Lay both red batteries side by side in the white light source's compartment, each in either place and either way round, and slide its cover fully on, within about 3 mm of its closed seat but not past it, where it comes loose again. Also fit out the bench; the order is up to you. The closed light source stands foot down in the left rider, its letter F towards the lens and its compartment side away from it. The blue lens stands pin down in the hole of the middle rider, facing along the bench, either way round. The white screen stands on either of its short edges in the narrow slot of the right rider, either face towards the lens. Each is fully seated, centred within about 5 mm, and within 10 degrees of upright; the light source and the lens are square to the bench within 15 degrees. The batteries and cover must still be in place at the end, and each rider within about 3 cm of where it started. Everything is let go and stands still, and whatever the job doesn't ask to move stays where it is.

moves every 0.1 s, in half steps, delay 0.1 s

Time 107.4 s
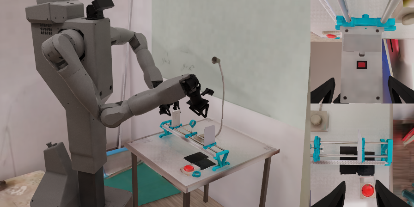C520 R561668664536590526559500419040e444664662 L529693734549551429582501557070e462606855

L499500498500500500485
L500502500500500500485
L500502500500500500485
L500502500500500500485
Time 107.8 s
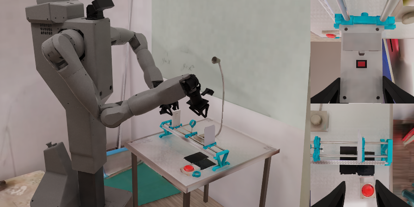C520 R561668664536590526559500419040e444664662 L530693734549551429582501557055e462607855

L500502500500500500492
L500502500500500500492
L500500500500500500492
hold
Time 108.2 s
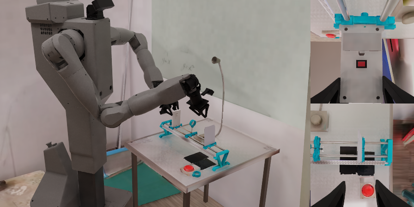C520 R561668664536590526559500419040e444664662 L530693734549551429582501557055e462607855

L503500501
L503500503
L506500504
L506500506
L506500506
L506500504
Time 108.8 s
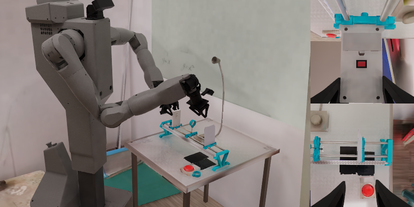C520 R561668664536590526559500419040e444664662 L530693734549551429582501557055e462607855

L506500504
L504500505
L503500503
hold
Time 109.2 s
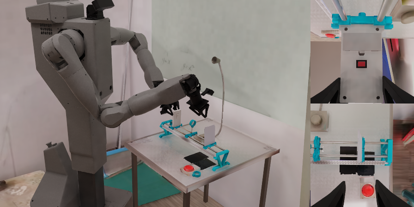C520 R561668664536590526559500419040e444664662 L531693735549551429582500557055e462607855

hold
L500500500500500500518
L500500500500500500518
L500498500498500501514
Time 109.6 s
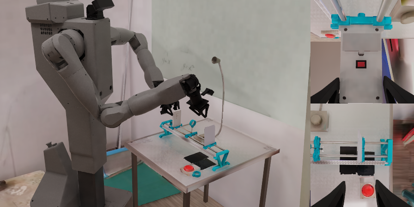C520 R561668664536590526559500419040e444664662 L531693735549551429582500557064e462607855

hold
hold
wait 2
L484484521
L469468543
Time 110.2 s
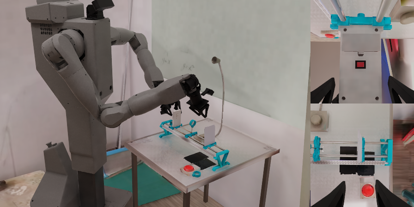C520 R561668664536590526559500419040e444664662 L531693735549551429582501557072e461605855

L462456560
L464454566
L463452558
L462448554
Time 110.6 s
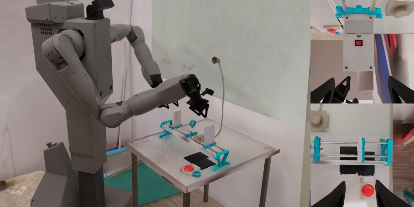C520 R561668664536590526559500419040e444664662 L525683744550550429582500557072e456594860

L477468536
L491490518
L497504503
L495504498
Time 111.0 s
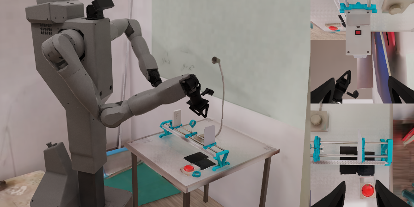C520 R561668664536590526559500419040e444664662 L522677750550550429582500558072e451584863

L496504499
L496504499
L497504499
hold
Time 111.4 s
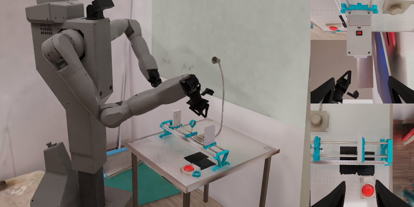C520 R561668664536590526559500419040e444664662 L521677750550550429582500558072e451584863

hold
hold
hold
hold
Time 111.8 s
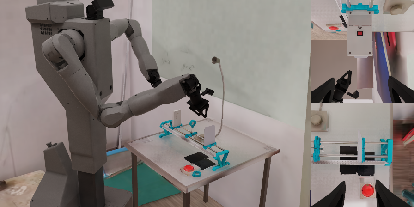C520 R561668664536590526559500419040e444664662 L521677749550550429582500557072e451584863

hold
hold
hold
hold
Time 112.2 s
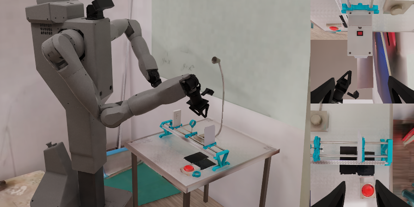C520 R561668664536590526559500419040e444664662 L521677749550550429582500557072e451584863

hold
hold
hold
hold
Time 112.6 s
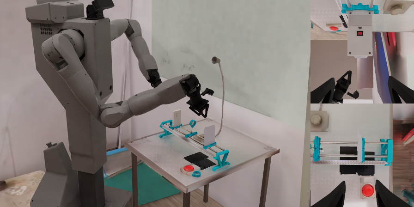C520 R561668664536590526559500419040e444664662 L521677749550550429582500557072e451584863

done
